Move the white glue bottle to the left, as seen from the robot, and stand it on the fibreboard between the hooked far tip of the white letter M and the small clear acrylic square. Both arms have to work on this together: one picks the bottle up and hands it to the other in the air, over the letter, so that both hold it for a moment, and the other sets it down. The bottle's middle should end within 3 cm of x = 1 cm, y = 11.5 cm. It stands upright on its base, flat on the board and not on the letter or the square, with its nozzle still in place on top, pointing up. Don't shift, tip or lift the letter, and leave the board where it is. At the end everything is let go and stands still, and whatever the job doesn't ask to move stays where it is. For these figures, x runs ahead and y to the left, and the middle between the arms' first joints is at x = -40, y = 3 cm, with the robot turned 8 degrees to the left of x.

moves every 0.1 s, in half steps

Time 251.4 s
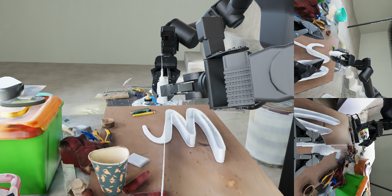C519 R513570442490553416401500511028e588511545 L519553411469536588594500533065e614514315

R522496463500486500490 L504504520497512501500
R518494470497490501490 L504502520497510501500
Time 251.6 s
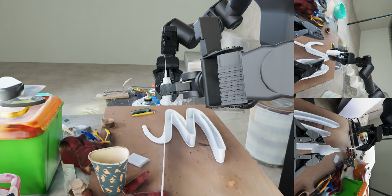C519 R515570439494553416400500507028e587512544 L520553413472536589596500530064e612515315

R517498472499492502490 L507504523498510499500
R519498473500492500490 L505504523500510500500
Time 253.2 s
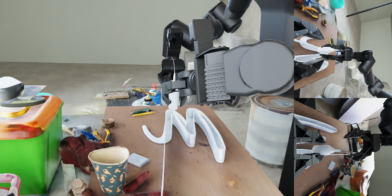C519 R521570431501553415400500499028e585516541 L523555420482537591598500519064e606519317

hold
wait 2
L500508521
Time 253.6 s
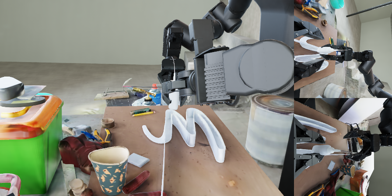C519 R521570431501553415400500499028e585516541 L522555421482538591598500519064e606520317

L497516541
L499510531
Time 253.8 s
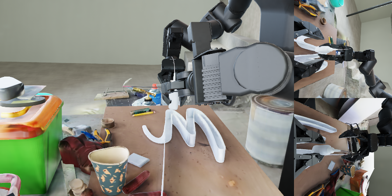C519 R521570431501553415400500499028e585516541 L522557425482537591598500519064e605522320

L497508524
L493512527
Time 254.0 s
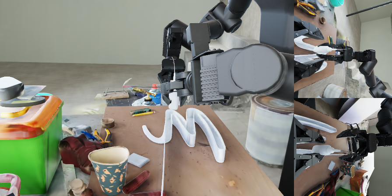C519 R521570431501553415400500499028e585516541 L522558428482537591598500519064e604524321

L495512530
L495510523
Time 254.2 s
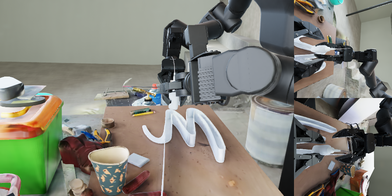C519 R521570431501553415400500499028e585516541 L522559431482537591598500519064e603526323

L496506513
L497504510502500501493
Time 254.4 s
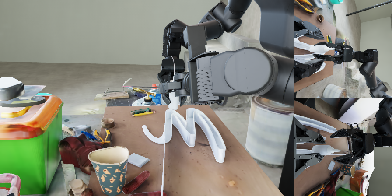C519 R521570431501553415400500499028e585516541 L521559432482537591598500519063e602527324

L496506511500498500493
L498508514500498500494
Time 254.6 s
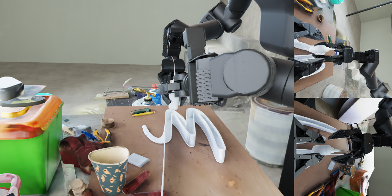C519 R521570431501553415400500499028e585516541 L521560433482537591598500520058e602528325

L498504514
L497504510500500500491
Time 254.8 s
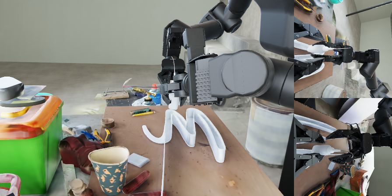C519 R521570431501553415400500499028e585516541 L521560435482537591598500519056e602528326

L497504510500500500492
L496504505500500500467
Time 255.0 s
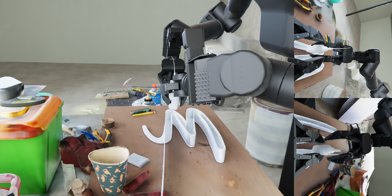C519 R521570431501553415400500499028e585516541 L521560436482537591598500519047e601529327

L498502499500500500471
L499502497500500500480
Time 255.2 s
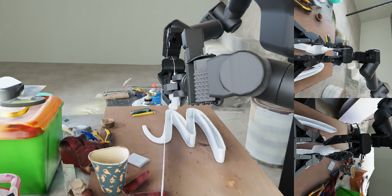C519 R521570431501553415400500499028e585516541 L521560436482537591598500519028e601529327

L501502498500500500493
L501502498500500500494
L500502500500500500494
L500502500500500500494
L501502498500500500504
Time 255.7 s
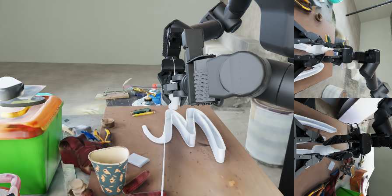C519 R521570431501553415400500499028e585516541 L521560436482537591598500519028e601529327

hold
hold
